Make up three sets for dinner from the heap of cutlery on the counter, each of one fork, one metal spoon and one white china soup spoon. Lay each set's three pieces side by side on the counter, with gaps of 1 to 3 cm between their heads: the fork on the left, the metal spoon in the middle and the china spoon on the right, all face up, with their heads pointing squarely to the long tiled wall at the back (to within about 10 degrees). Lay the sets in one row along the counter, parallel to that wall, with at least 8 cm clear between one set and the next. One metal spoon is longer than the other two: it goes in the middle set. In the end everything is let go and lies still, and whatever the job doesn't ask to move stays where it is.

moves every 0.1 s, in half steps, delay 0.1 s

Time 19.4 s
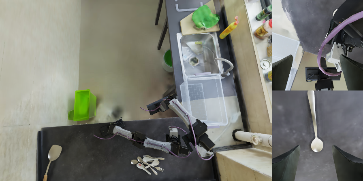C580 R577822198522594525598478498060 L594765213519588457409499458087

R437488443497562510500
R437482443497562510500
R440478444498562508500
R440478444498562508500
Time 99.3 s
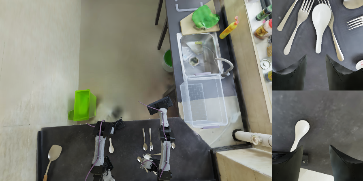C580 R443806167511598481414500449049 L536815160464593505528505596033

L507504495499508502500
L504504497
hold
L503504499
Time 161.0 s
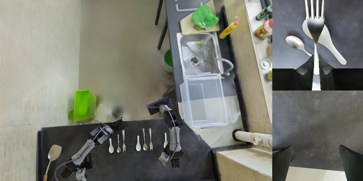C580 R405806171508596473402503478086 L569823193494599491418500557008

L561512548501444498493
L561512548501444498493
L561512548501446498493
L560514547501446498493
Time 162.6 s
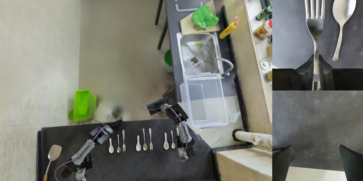C580 R405806171508596473402503478086 L589829206502599487400501496008

L507540519512496503492
L507534519512496503492
L507530519510496503492
L507526519510496503492
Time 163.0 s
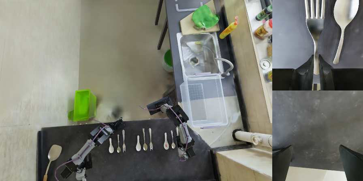C580 R405806171508596473402503478086 L589831206501599488400501496008

L507526519508496502492
L507526519508496502493
L507526519509496500493
L506520516508496502493
L505512509
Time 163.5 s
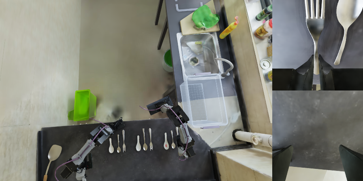C580 R405806171508596473402503478086 L590833207501600490400500494008

L503506504503498499526
L501502503500500500526
L499502502500500500520
hold
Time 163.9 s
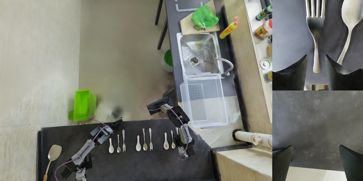C580 R405806171508596473402503478086 L590834208501600492400500493033

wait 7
L500486500498500499500
L500476500495500497500
L497448501488500492500
L496418503481502489500
L504398502475500488500
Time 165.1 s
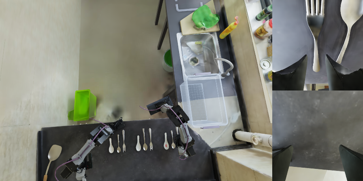C580 R405806171508596473402503478086 L590830209503599489400502493033

L511398501475498488500
L542402496476490495540
L574398489473484496540
L601390475466480497536
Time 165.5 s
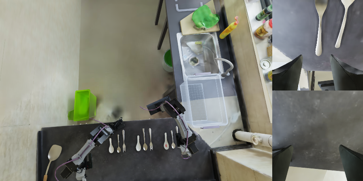C580 R405806171508596473402503478086 L593818211507598481401504488061

L604390473465484499514
L581410475471490499508
L559436475478496500500
L526462479486502502500
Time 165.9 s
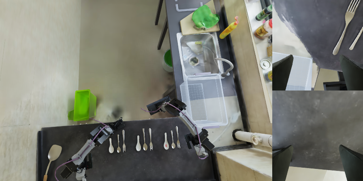C580 R405806171508596473402503478086 L610804210512594469404504473086

L511474481490506502500
L503478484493508501500
L503480486492508498500
L504478487492506498500
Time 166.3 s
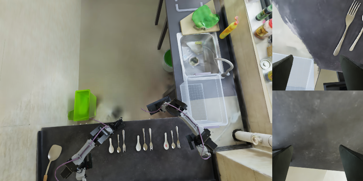C580 R405806171508596473402503478086 L611803209511594467404501472086

L506478487492506498500
L505480489495504497500
L503488493
L499496497
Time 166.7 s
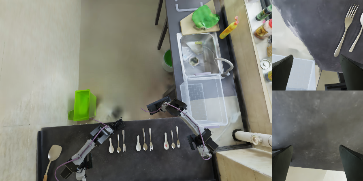C580 R405806171508596473402503478086 L612800208511593464404501474086

hold
hold
hold
hold
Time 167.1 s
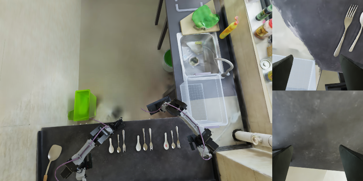C580 R405806171508596473402503478086 L612800208511593464403501474086

hold
hold
hold
hold
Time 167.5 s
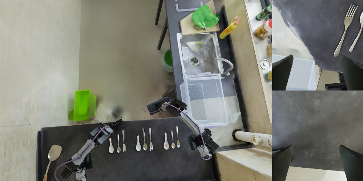C580 R405806171508596473402503478086 L612800208511593464403501474086

hold
hold
hold
hold
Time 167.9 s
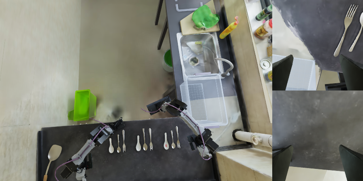C580 R405806171508596473402503478086 L612800208511593464403501474086

hold
hold
hold
hold
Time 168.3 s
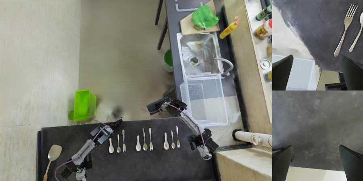C580 R405806171508596473402503478086 L612800208511593464403501474086

done
